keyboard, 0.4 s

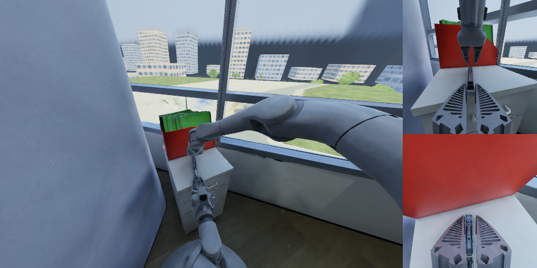R -51 588 633, -9 83 55, 99 0 17, 32. L -21 623 448, -18 20 96, 98 0 18, 26. Base. Camera 637, 0 54 84, 100 -1 0

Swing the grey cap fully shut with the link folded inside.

R> a5 w17 z2 L> x10
